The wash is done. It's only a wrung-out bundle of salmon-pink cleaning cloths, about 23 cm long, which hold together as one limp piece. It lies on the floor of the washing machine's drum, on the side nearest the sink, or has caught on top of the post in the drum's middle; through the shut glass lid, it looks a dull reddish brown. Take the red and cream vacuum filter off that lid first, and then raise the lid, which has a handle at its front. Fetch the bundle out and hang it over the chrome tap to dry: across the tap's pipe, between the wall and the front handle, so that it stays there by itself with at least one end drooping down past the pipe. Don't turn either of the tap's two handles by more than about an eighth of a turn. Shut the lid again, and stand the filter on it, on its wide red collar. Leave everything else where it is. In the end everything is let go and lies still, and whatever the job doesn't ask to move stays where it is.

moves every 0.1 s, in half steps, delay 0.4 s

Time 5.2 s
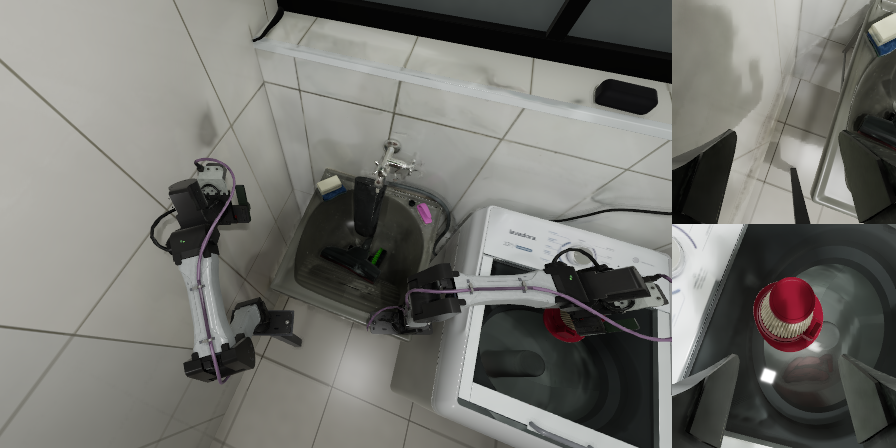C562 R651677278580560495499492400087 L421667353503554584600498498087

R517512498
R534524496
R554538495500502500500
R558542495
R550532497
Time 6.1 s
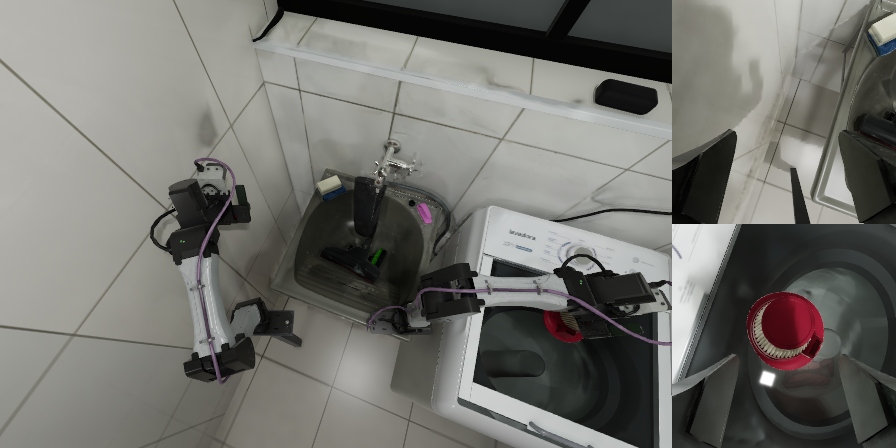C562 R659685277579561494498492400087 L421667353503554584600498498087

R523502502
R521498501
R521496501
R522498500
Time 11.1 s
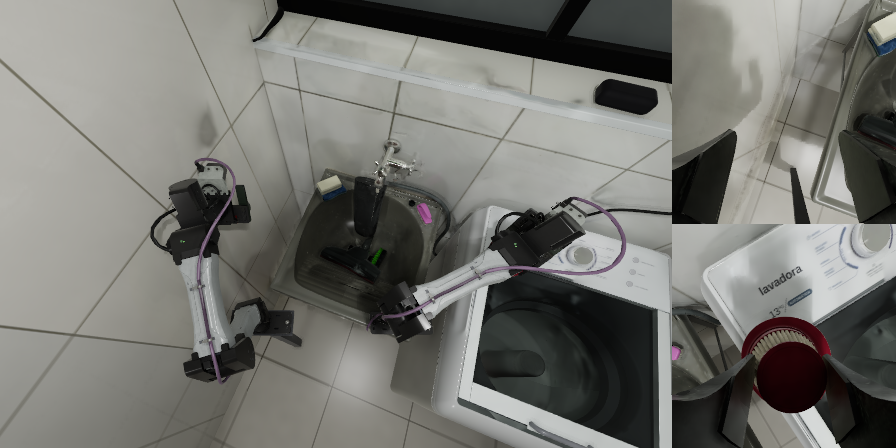C562 R625670322567555549562495421058 L422668353504555584600498496087

R404534531495460507490 L582496516524528490500
R404534531495458507490 L585494517528528488500
R408536527495460507490 L581492517525526487500
R406536523495460507490 L583492514527528486500
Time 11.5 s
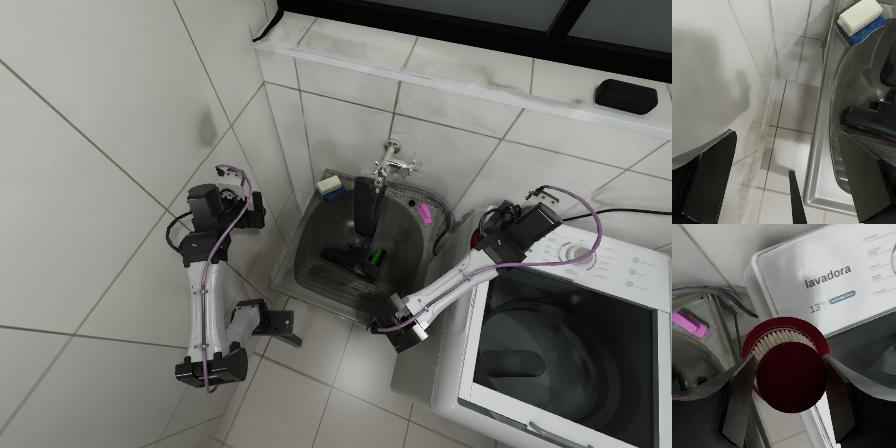C562 R613670331557555561575495434058 L433672353517552583598497481087

R405536521495458507490 L586490515528530484500
R410536517495460507490 L582492512526530485500
R410536512495458507490 L587490507528530484500
R407536511495458507490 L590486506529532483500
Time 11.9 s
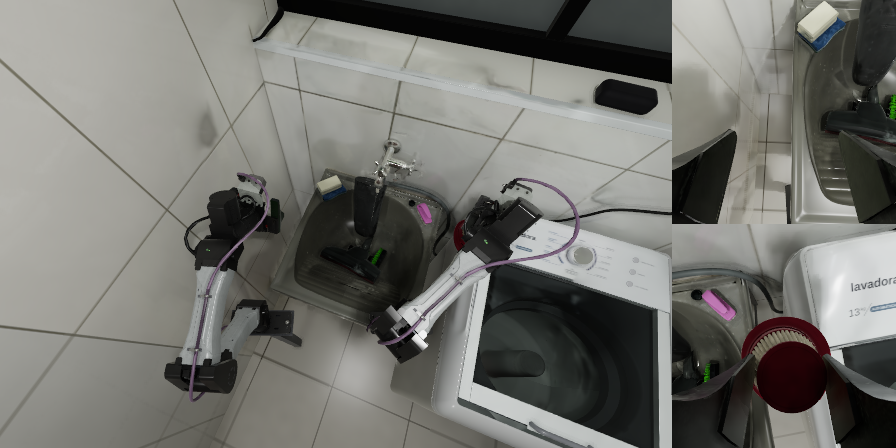C562 R602671338544555571586495450058 L446676355532546583594496466087

R411536510494458505490 L587486503527530482500
R410538508494458505490 L586484501526530480500
R411540505494456505490 L588484500528530479500
R413540502492460506490 L585490499525530478500
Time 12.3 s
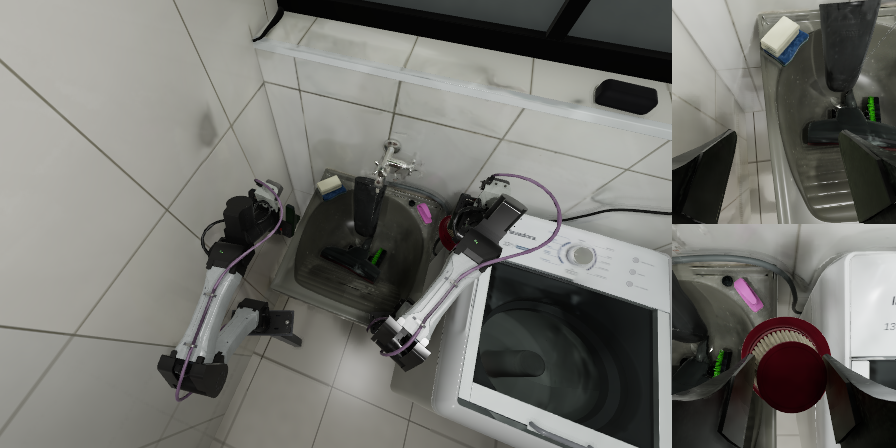C562 R592672343531555578594495466058 L459680356547538580587494451087

R412538500492458506490 L588494496523530479500
R411538498494456505490 L590494497522532477500
R416540493494458505490 L587492494522530477500
R413540493494458505490 L585492490524532477500
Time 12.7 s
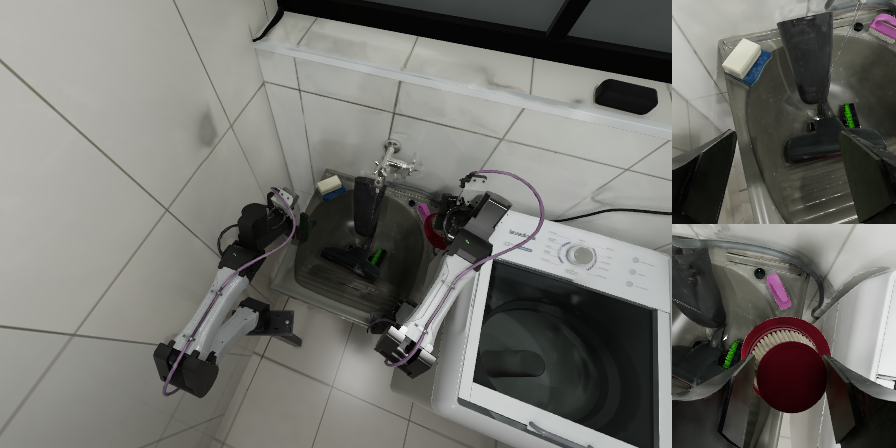C562 R581673347515555582599495485058 L472683355561529574578494438087

R412538491494456505490 L588490487523532475500
R416538489494458505490 L584488484523532475500
R415538487493458504490 L587488481522532473500
R415540487493456504490 L587486476524532472500
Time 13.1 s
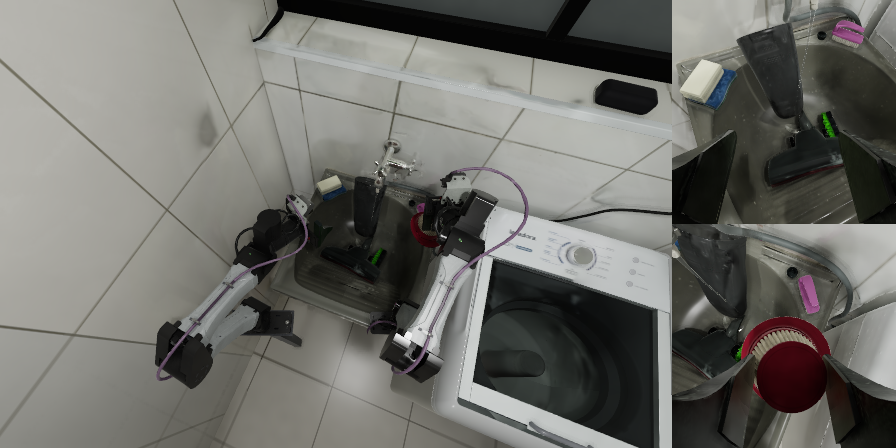C562 R571675350500555583600495503058 L485688354574521564567493426087

R418538485493458504490 L581486474524530472500
R423538485493460504490 L579486473522530473500
R428538487491462505490 L569480476521528471500
R435538486491464505490 L562478477519526472500
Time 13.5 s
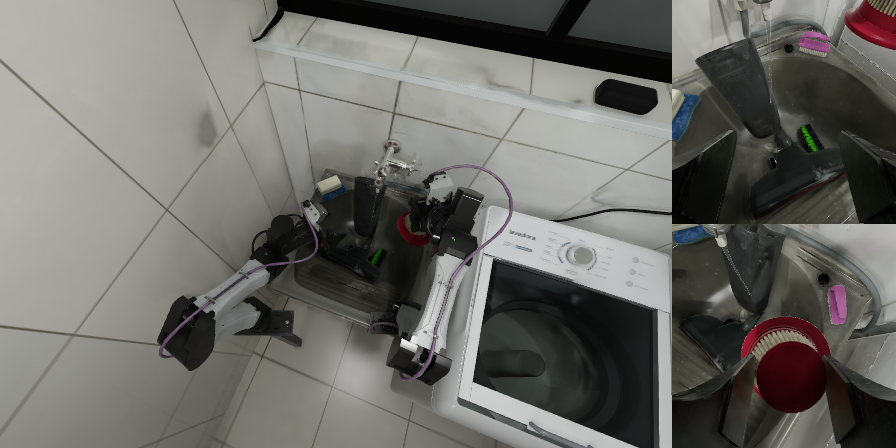C562 R561677352484556582597495522058 L498692352584512553554493416087

R444540486491468505490 L551478476519522475500
R457536486491476505490 L535474480516518478500
R459536485491478505490 L528476481513516482500
R460534487491480505490 L525480483511514486500
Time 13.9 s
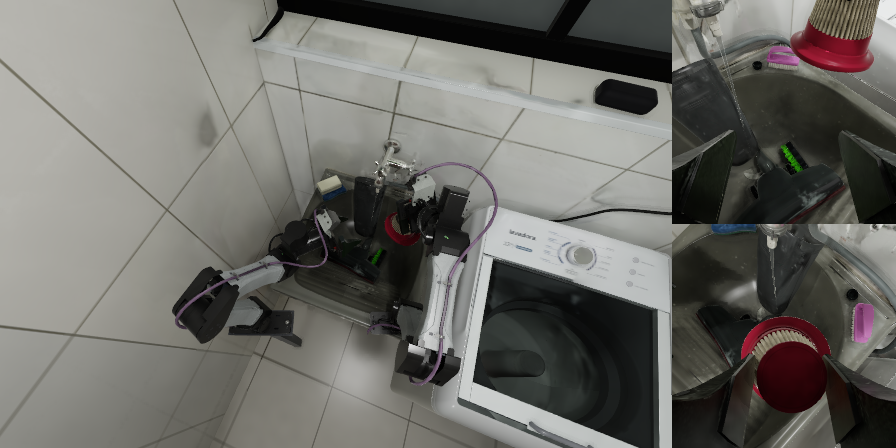C562 R551678353471556578592494539058 L511696350591502541541493409087

R460534487491480505490 L525488483509512487500
R462534488491480505490 L523490484508512489500
R467532488493480504490 L520488487508510489500
R467532488494482505490 L520486487508510489500
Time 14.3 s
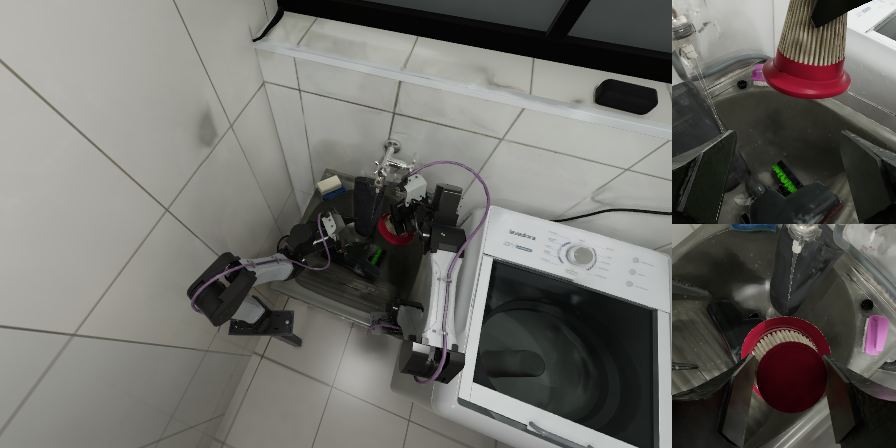C562 R546679353464556574588494547058 L517696348594494534533496406087

R466530486494482505490 L523488488506510490500
R469530487494484505490 L520486490506508490500
R476526488495486503490 L512482494504506491500
R480526488495488503490 L510478497504506491500
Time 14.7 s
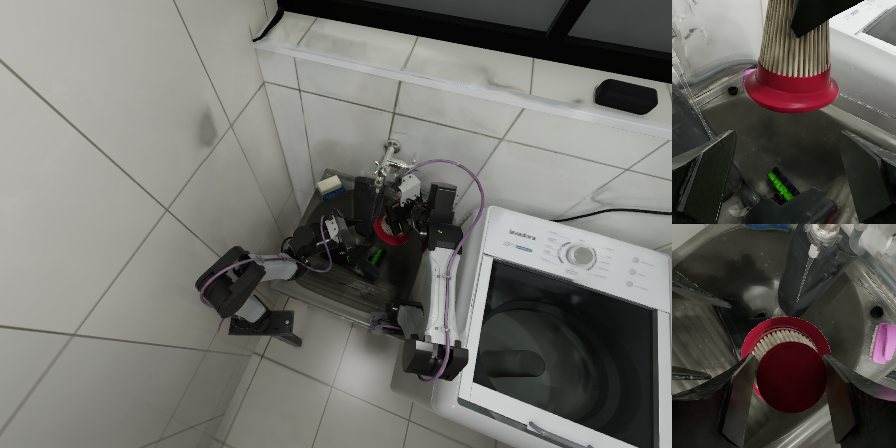C562 R543680354459557572585495552058 L520697347595491529529497404087

R483526489495490503490 L508478498504504491500
R483526489496490505490 L508480498505504493500
R482526487494490505490 L507482501504504494500
R485520488496492505490 L507484501504502494500
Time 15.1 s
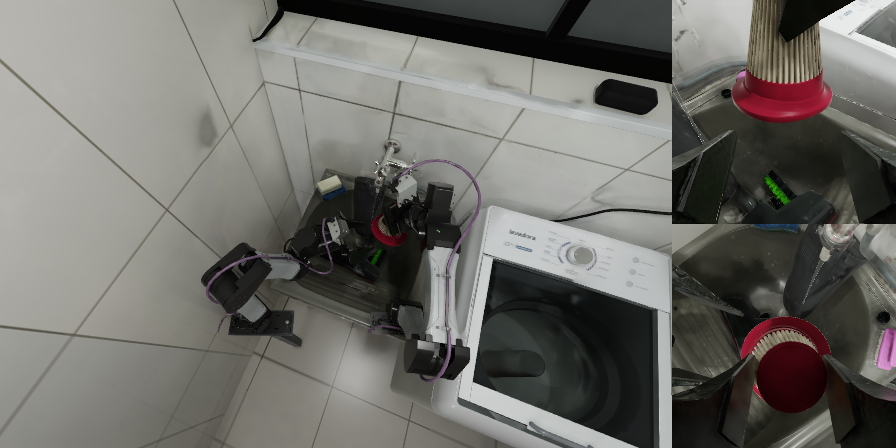C562 R541681354457557570583495555058 L521698346596489527527497404087

R489508492499494503490 L504490500
R493502495 L502496499
hold
hold
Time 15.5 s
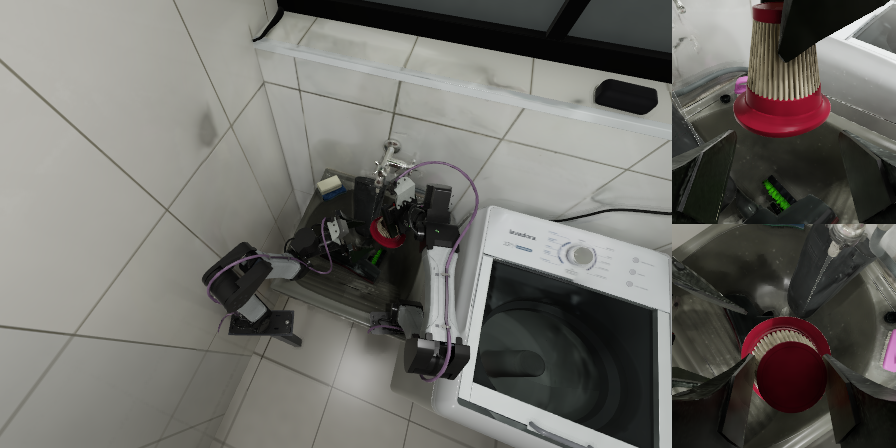C562 R539684353454558567582498558058 L522696346596486525525498403087

hold
hold
hold
hold
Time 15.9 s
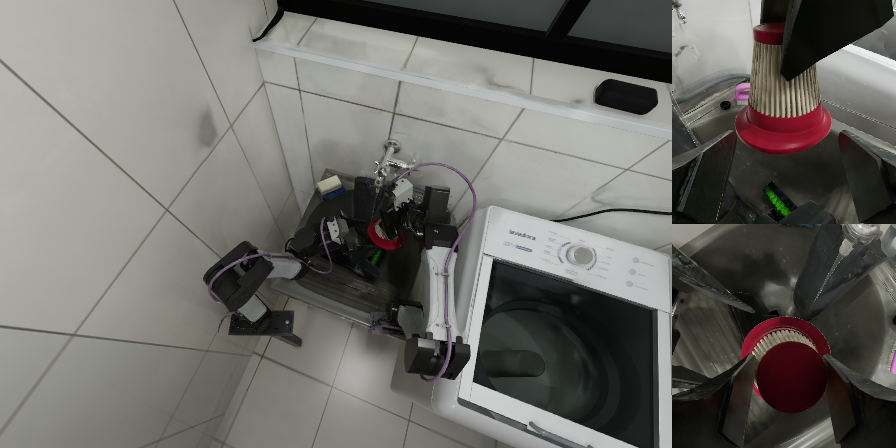C562 R538685352452558566581499559058 L522695345596485525525498403087

hold
hold
L522500507
L542498512
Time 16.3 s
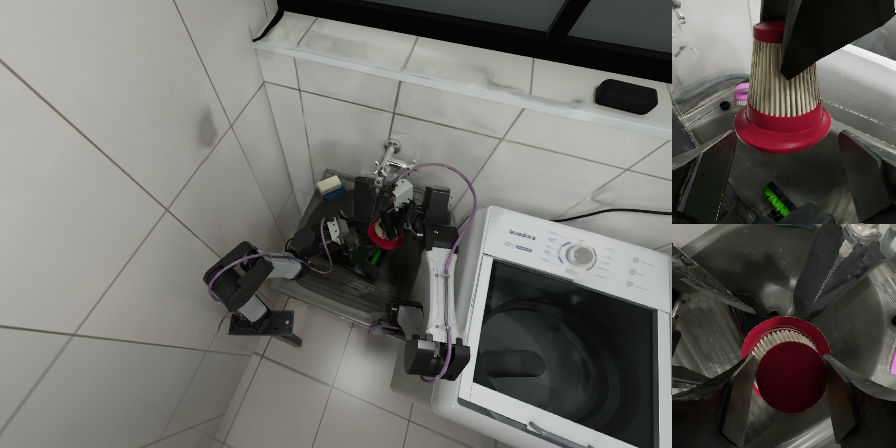C562 R538684352452557567581498559058 L522695345596485525525498403087

L556496518
L550498524
L540506525496492505500
L525512523495492507500
L522516520495492507500
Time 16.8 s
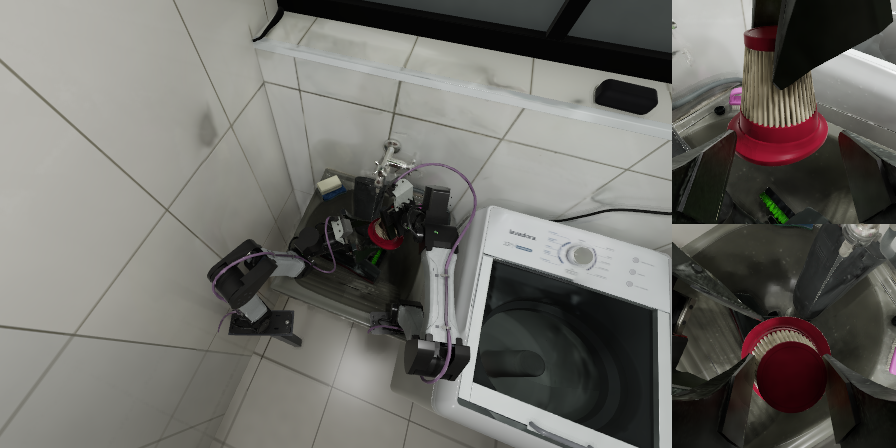C562 R538684352452557567581498559058 L527694345596484522522499402087

L520516517495494507500
L520518517496494509500
L519518515496494509500
L519516515497494508500
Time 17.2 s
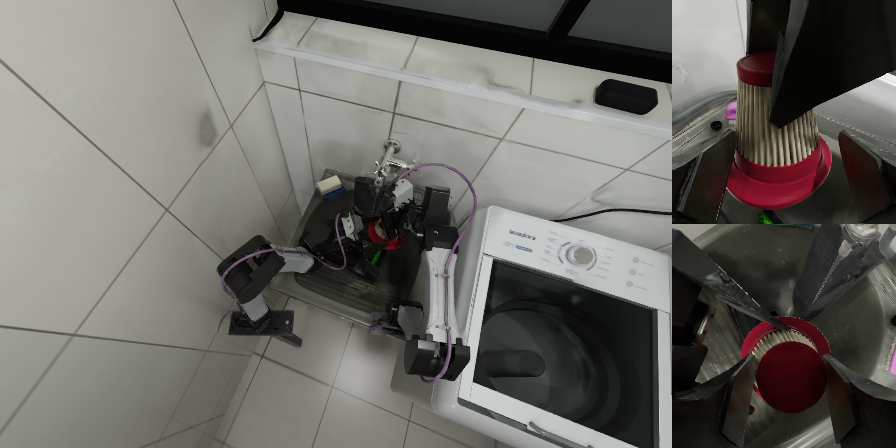C562 R538684352453557567581498559058 L534692347596482522522499402087

L519518515496494506500
L514518513497496508500
L508518512497496508500
L503516510497496508500
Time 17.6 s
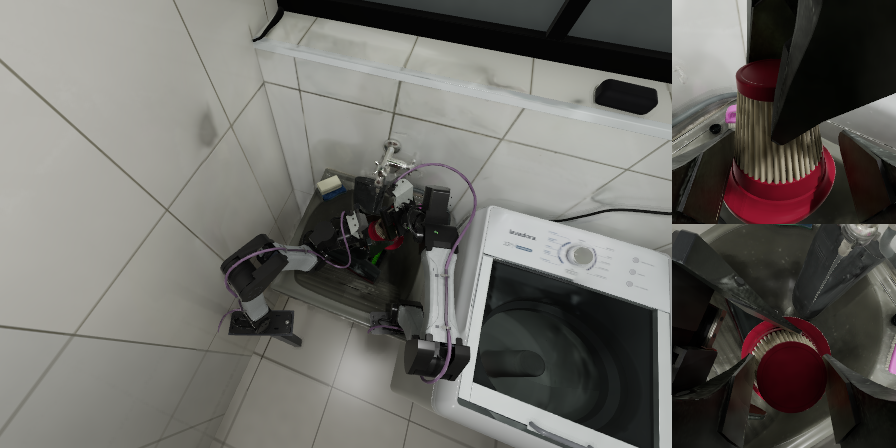C562 R538684352453557567581498559058 L537692348596483522522498403087

L503516510498496505460
L501516511498496505460
L504514503498498505468
R502498504 L503514501498500505468
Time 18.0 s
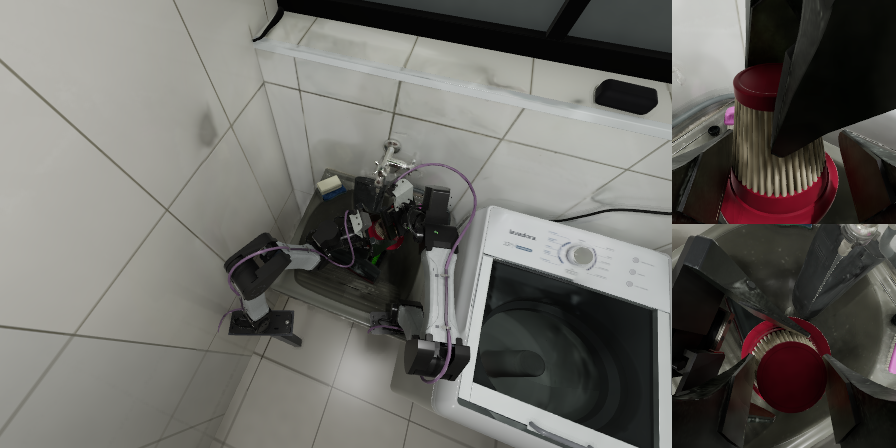C562 R538684352453557567581498559058 L539692349596483522522498403087

R502498504 L503514501498500505468
R502498504 L504512498
R499498503 L502512499
L502512499
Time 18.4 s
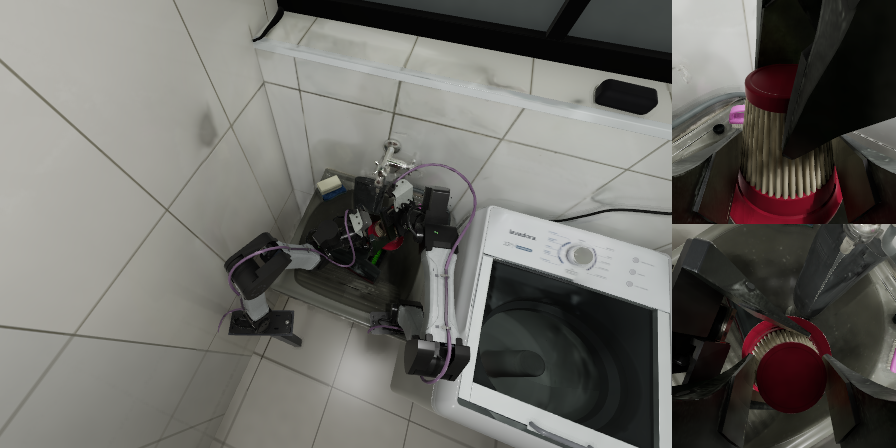C562 R538685352453558566581498559058 L538692350595483525525498403073

L501514497
L501514497
L501512497
L501512497
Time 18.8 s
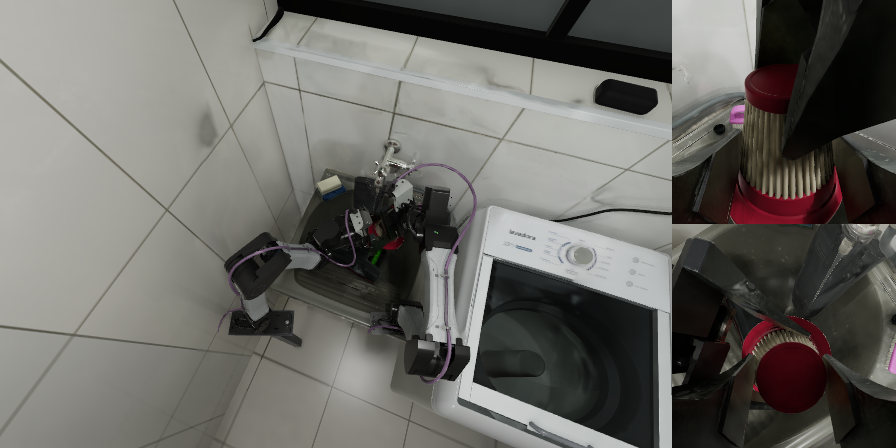C562 R538684352453558567581498559057 L539692350596484525525499403073

L501512497
L501512497
R498498501498500501514 L501512497
R498498501498500501512 L501510497
R498498501500500500510 L501508497
R503502496 L494478505505498493490
R504504495 L489452510511496486490
R504504495 L491450509510496484490
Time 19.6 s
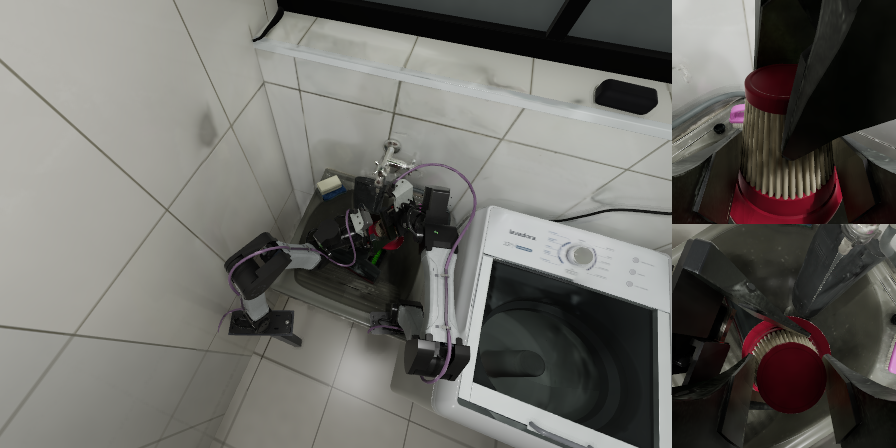C562 R538684353452556567580498559069 L540697349597490524524497403073

R512480485 L491450509510498484490
R521456476 L490450507511498486490
R540444459496506497500 L492454506511498486490
R552450444495510498500 L496462500508500489490
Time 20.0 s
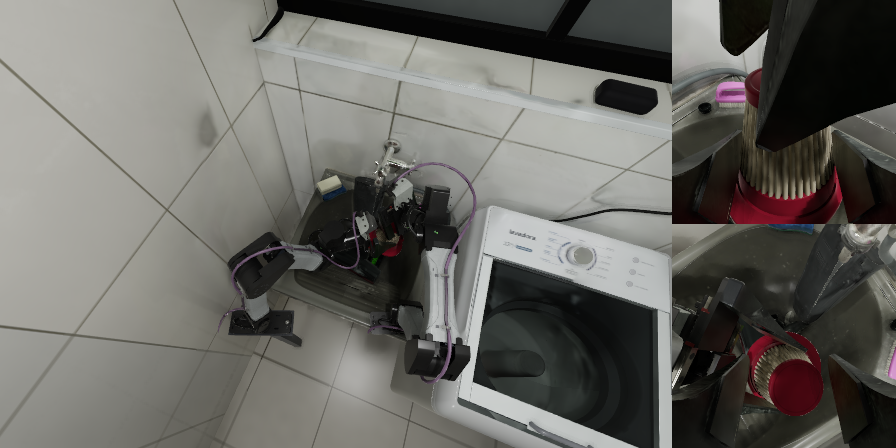C562 R538684353451556567580498560069 L540701348597494523523495403073

R548470435491508500500 L498470496504500491490
R550488439491518500500 L498486496
R554498448494528501500
R563504457496538502500 L474506498497494504490
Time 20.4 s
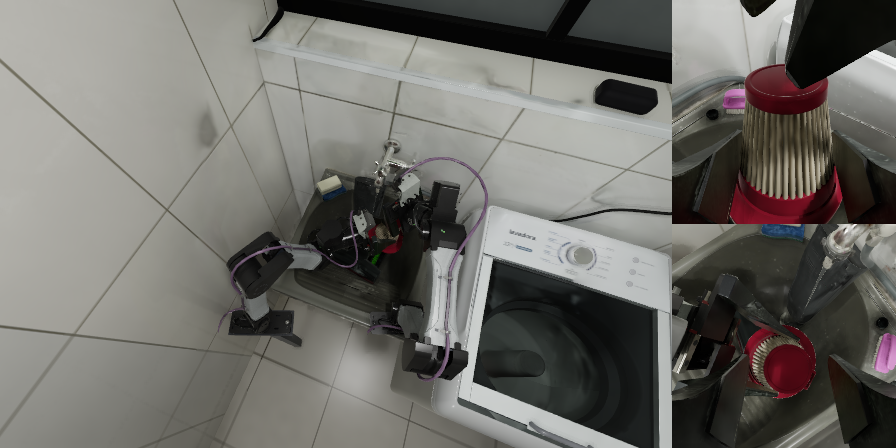C562 R542675352455554571582496556069 L539697350596490524524497403073

R569502463498544501500 L451506496495488507490
R569508467496546502500 L425500498495482507490
R570514471494548505500 L415498505496476509490
R551518476493536504500 L439514513492480511490
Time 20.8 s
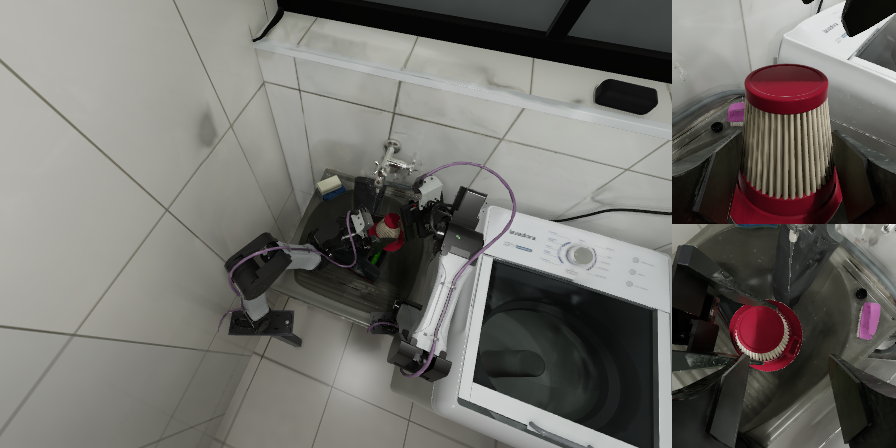C562 R553671345466555576590496543069 L539694349596485524524499403073

R556520478493540504500 L439528513489478514490
R563520479495544503500 L433538514487476518490
R558518482496538502500 L443542511487478518490
R564516481496542500495 L437532512489476517490
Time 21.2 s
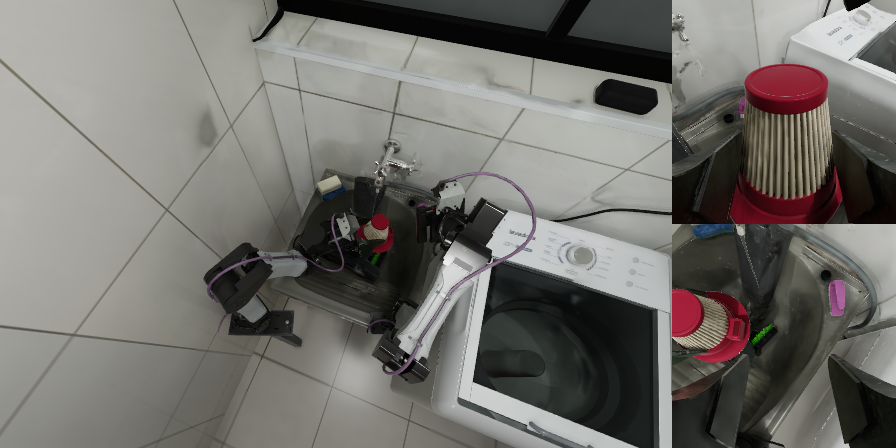C562 R564669341484553583597495522069 L527689347594484529530499405073

R571514480497546499495 L430534513489476519490
R561514483497540499500 L441542512488478520490
R567514477499544498500 L435538513488478520490
R571514473499548498500 L431542510486476521490
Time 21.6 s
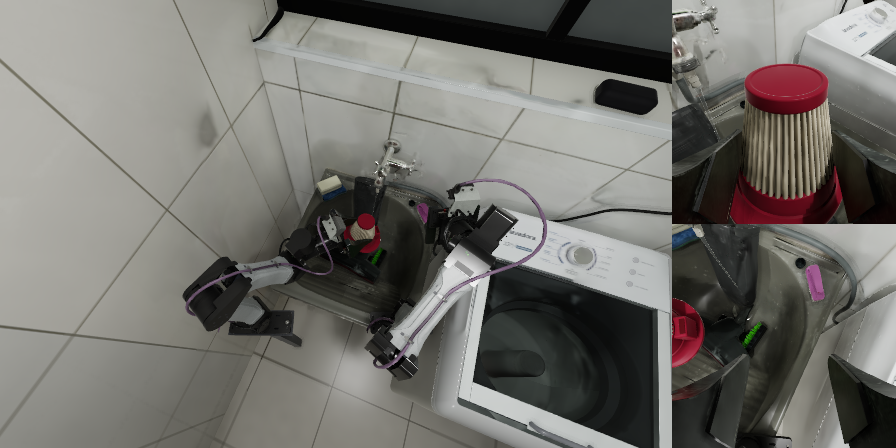C562 R572669338498554584600497504068 L518688346592486537538498407073

R562514473499540498500 L440550510486480521490
R567514468499542498500 L435546509486478521490
R573514463499548498500 L429548509484478522490
R560514467499540498500 L440552510483480520490
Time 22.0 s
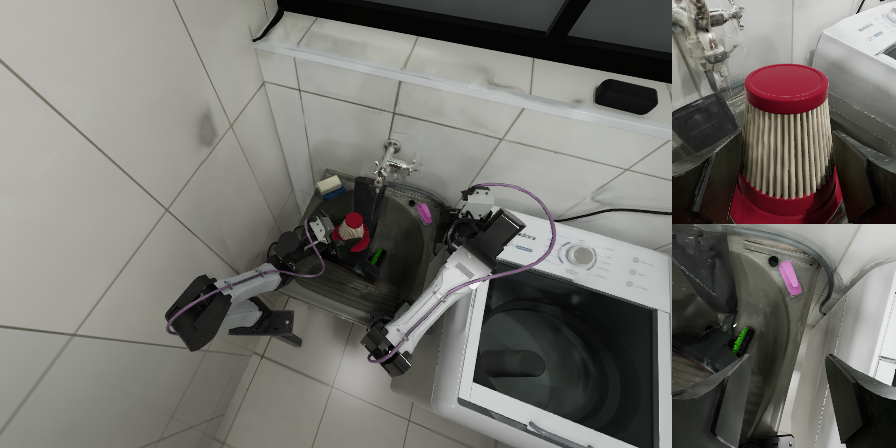C562 R580669336513554583599498486064 L507686346588488545546498411073

R563514461498544496500 L443546507485482519490
R572514452498548496500 L447552507481484521490
R584518437500556496495 L456554507481486521490
R587520429500558496495 L477548503484492517490
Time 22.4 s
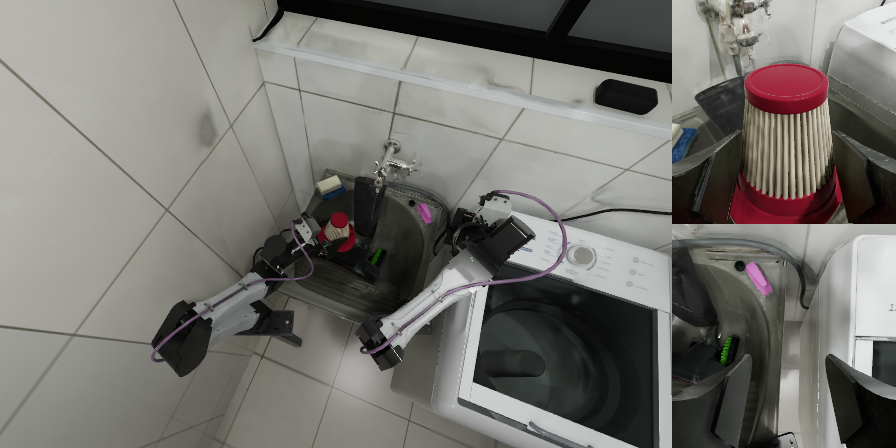C562 R589670331529553579594498466064 L496685346584490554554499416073

R564516445500544496500 L496552502484498517490
R559514443499542494500 L499550503485500514490
R559514436499542494500 L499542503488498513490
R557516435497542495500 L500538504488498513490
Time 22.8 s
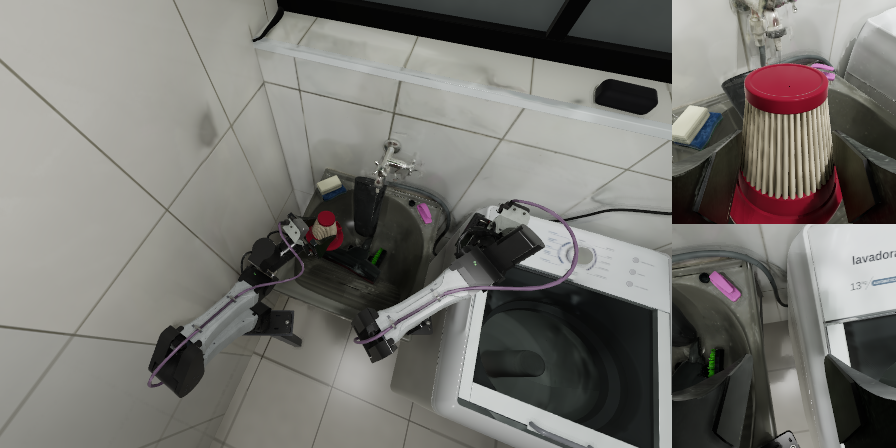C562 R599671324546553571584498446061 L488685346579492561561499421073

R558518428497542495500 L500534504489500510490
R556518424499540494500 L502526504493500508490
R558520419500542496500 L501510502
R555520418499540494494
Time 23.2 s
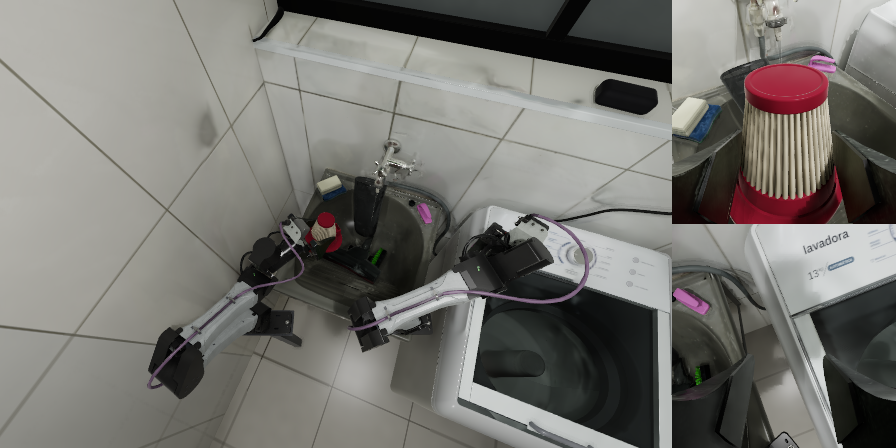C562 R607672315560552561572498430060 L488687346579496561561499421073

R553520419499536494494 L500494500
R555524414499538494500 L500492500
R540520437498528496500 L500490500
R539520440498526496500 L500492500
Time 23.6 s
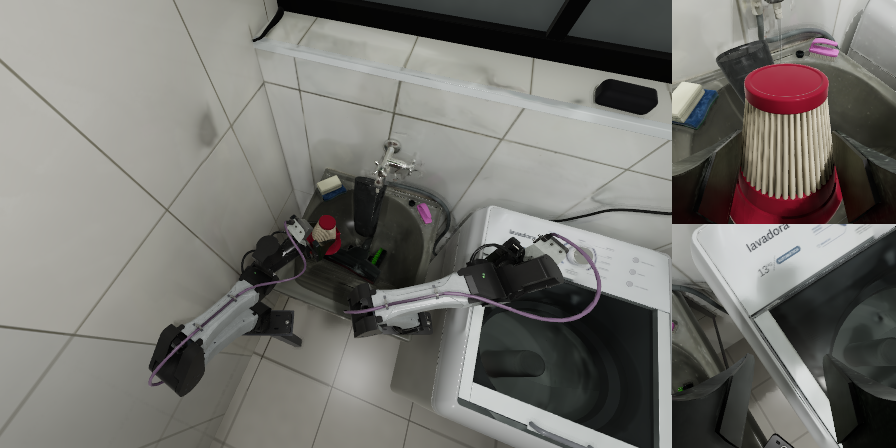C562 R614674304572551548557498418059 L488692346579503561561498421073

R543520431498528496500 L500492500
R549526412500536496500 L500492500
R539524431499528498500 L500492500
R537522432500528496500 L500492500
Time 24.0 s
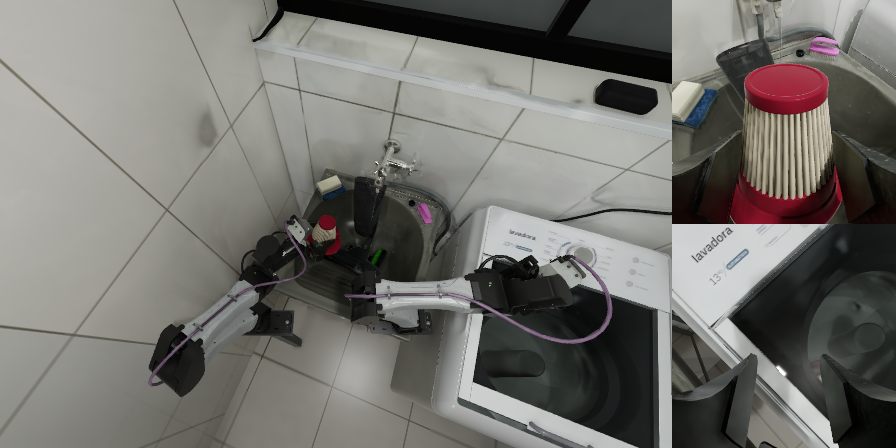C562 R620676293580549535542497409055 L488692346579503561561498421073

R541518425499530494500 L500492500
R547524407500538496500 L500492500
R537524427498530496500 L500492500
R533524423498530496495 L501494502
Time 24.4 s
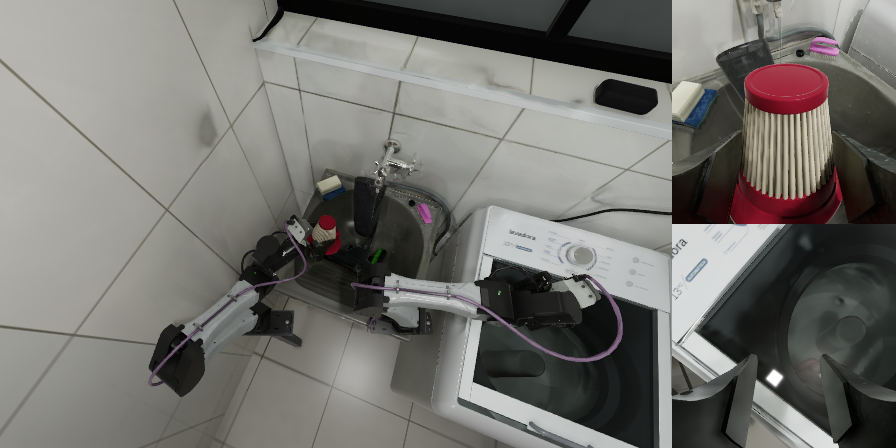C562 R625678283584548525529498404055 L488692346579503561561498421073

R529524416497532495495 L501494502
R533528398498538496500 L501494502
R526528419498530496500 L501494502
R519528418498530496500 L501494502
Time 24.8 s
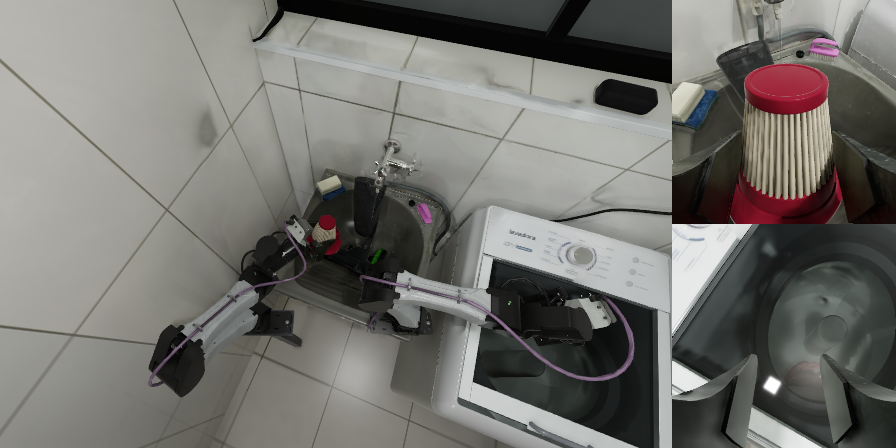C562 R631680273587547514517499401054 L487692346579503561561498421073

R514530412499530494500 L501496502
R513534397500534496500 L501496502
R509532417500526496500 L501496502
R504532419500524496500 L501496502
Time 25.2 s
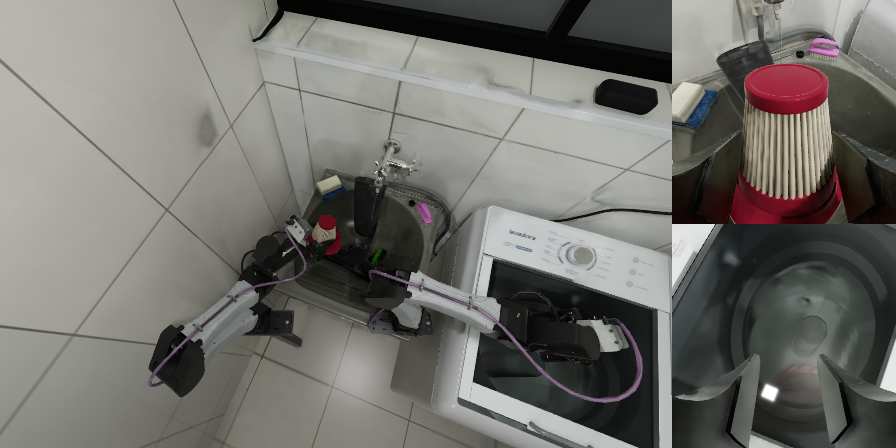C562 R634683262589546503503499400050 L487692346579503561561498421073

R498532418499522494500
R495538406502524495500
R497534428502518495500
R492536432502514495500
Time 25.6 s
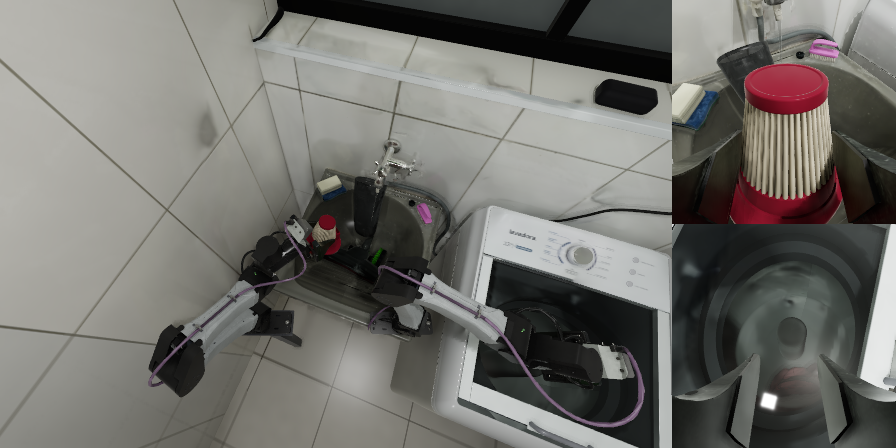C562 R636686250589544491490500400050 L488692346579502561561498421073

R487534430501512493500
R481542415503516492500
R485538436502512495500
R485536440502510495500
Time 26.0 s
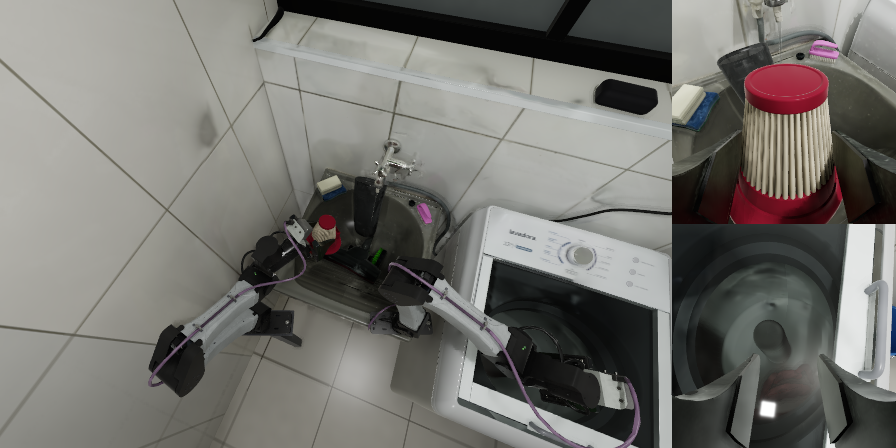C562 R635691238588543482479502402050 L488691346579502561561498421073

R485534436501510493500
R479542419503514492500
R482542438503510496500
R488550446503508496500
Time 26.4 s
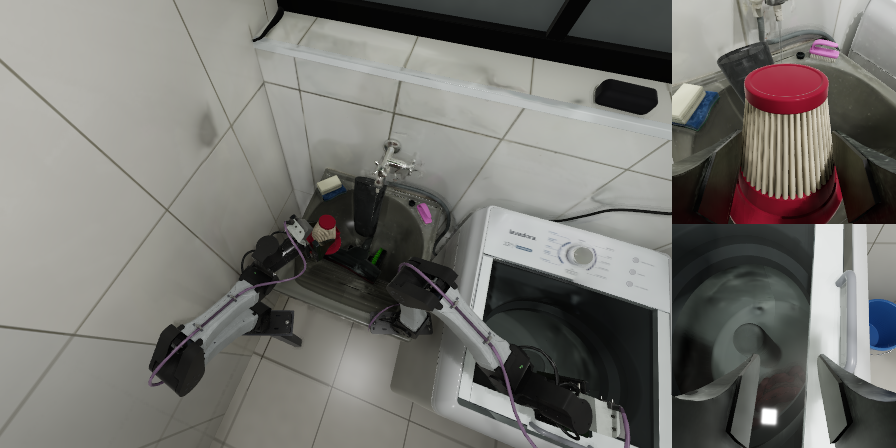C562 R632696227588542476472505404050 L488692346579502561561498421073

R495554451500506496500
R493554456500506496500
R496560466501506497490
R502552477498504496490
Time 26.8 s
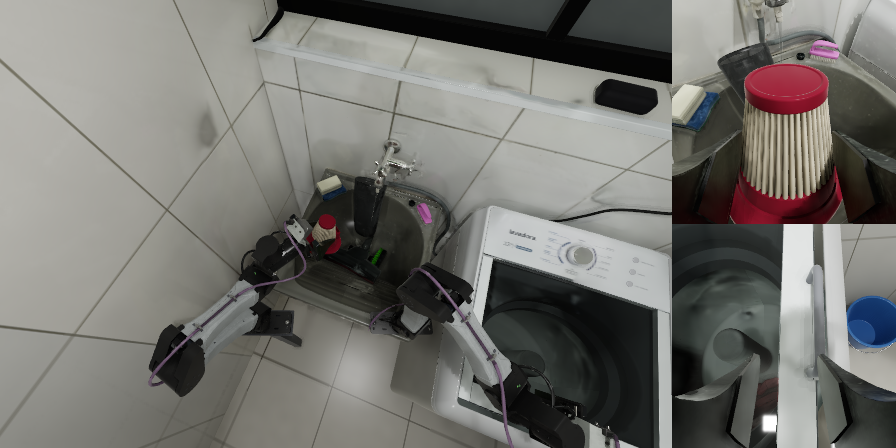C562 R629701216587540471466507406050 L488691346579502561561498421073

R505548479498504496494
R501542484
R501536488
R500532491
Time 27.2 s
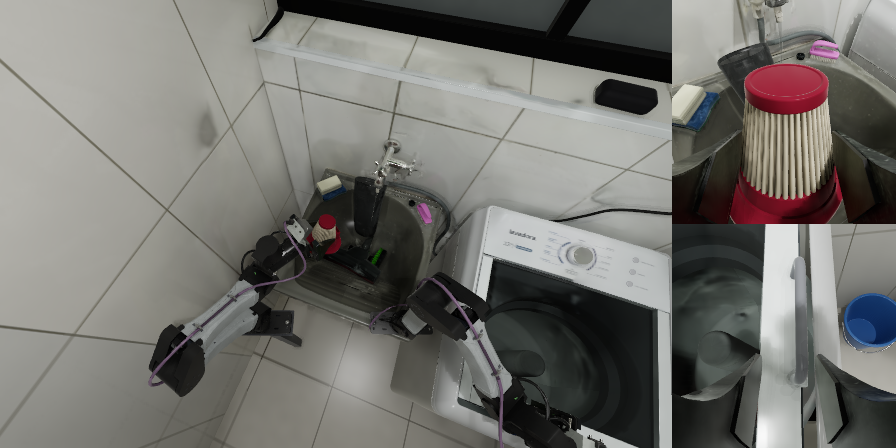C562 R630708211587540470464509407043 L488691346579502561561498421073

R499534494
R497538495
R495536496
R495536496
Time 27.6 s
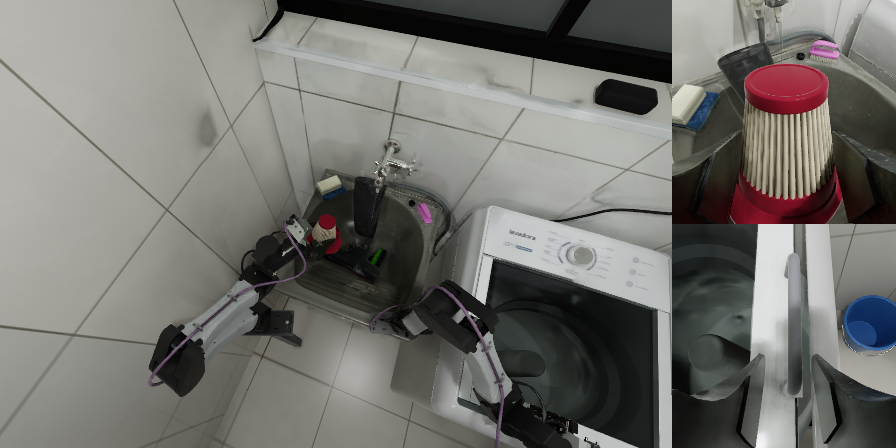C562 R631713209587538470464509407041 L488691346579502561561498421073

R495536496
R495532498
R493528499
R494522501
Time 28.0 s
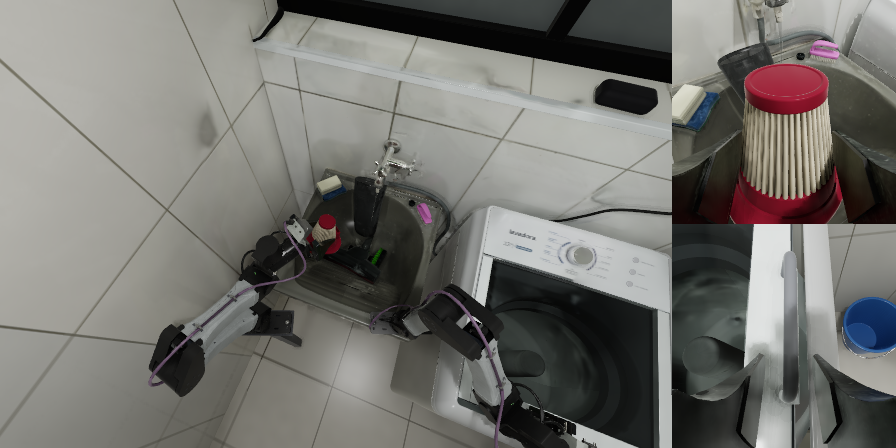C562 R632715208587538469464509407041 L488691346579502561561498421073

R491522500
R492524502501504502460
R492524502501504502460
R492520502502504504480
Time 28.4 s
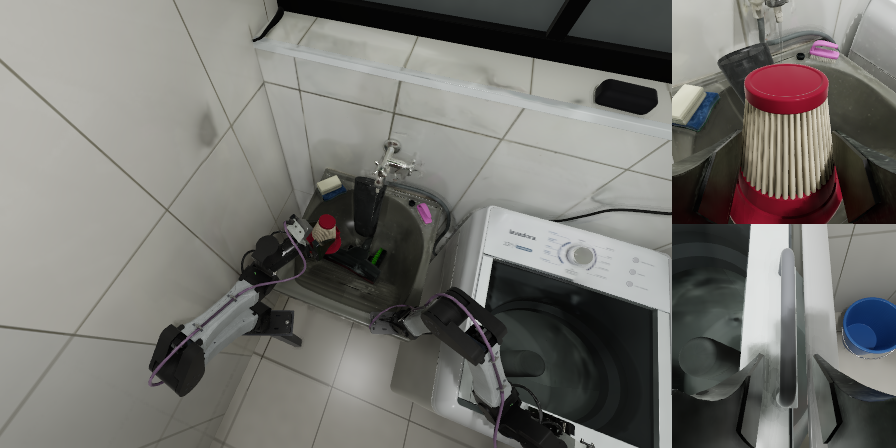C562 R633717207588537469464509407041 L488691346579502561561498421073

R494520501500502504488
R494520501500500504488
R494518501501500506488
R494518501501500506490
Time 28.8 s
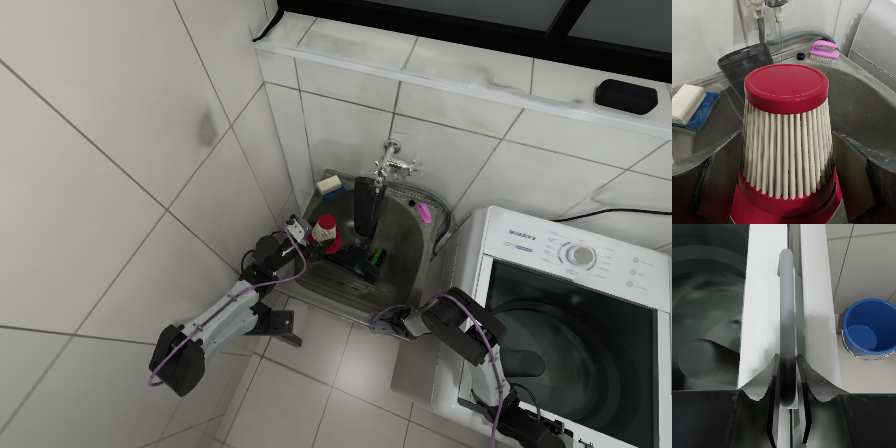C562 R632717207588536468463509408013 L488691346579502561561498421073

R494520501501500506490
R494518501501500506490
R494518501501500506490
R494518501501500506490
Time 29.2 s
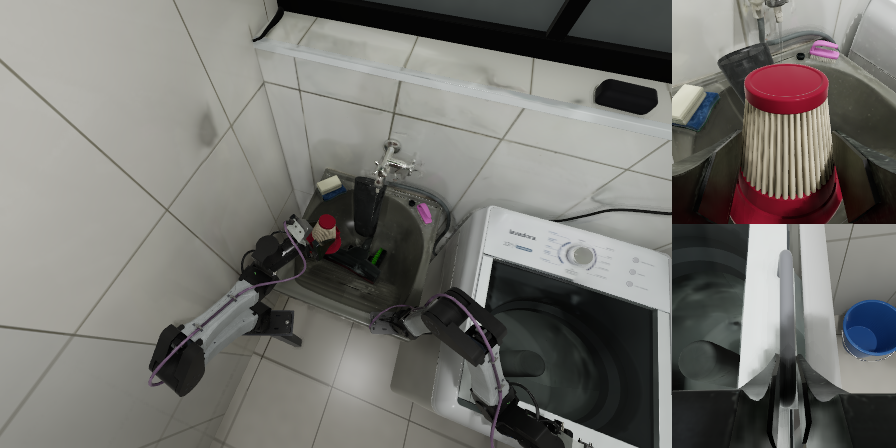C562 R632717207588535468462509408013 L488691346579502561561498421073

R494518501501500506490
R494518501501500506490
R494518501501500506490
R494518501501500506514
R494518501501500506512
R494518501501500506511
R496504500
R498494496
R499494498
R496498500
R494504501
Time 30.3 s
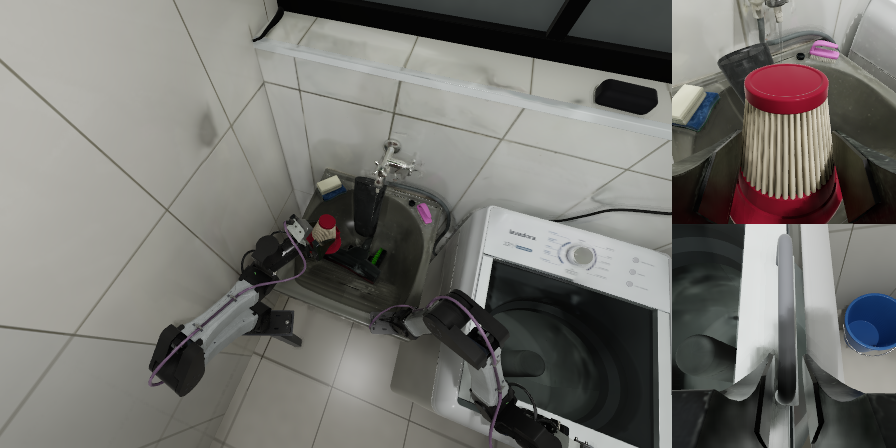C562 R632720208587538468462510408024 L488691346579502561561498421073

R494508501501502502500
R494506501
R496500497
hold
